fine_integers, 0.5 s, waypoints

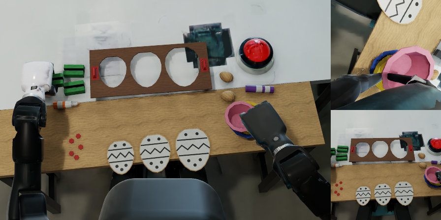R 406 -219 122, 19 15 -97, 79 56 24, 6, tips -29 109 168, -34 138 180, -33 98 111, -53 109 113, -68 107 107. L 562 326 76, 1 1 -100, 100 5 1, 33, tips -26 126 119, -19 188 119, -5 129 78, 15 132 75, 29 136 74. Camera 20 3 1215, 37 0 -93, 0 -100 0
40586,-21867,12216,13863,26796,3350,643,-2940,10914,16771,-3425,13770,17962,-3287,9791,11135,-5260,10928,11288,-6770,10733,10688,56178,32577,7603,21660,22738,239,3323,-2628,12644,11878,-1948,18836,11943,-495,12854,7776,1475,13194,7483,2884,13550,7374

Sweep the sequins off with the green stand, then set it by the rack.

34611,-5858,13216,11018,28589,4143,0,-2939,10902,16778,-3425,13771,17962,-3287,9791,11135,-5260,10928,11288,-6770,10733,10688,46668,26592,4103,22280,22093,242,0,-2629,12638,11879,-1948,18836,11943,-495,12854,7776,1475,13194,7483,2884,13550,7374
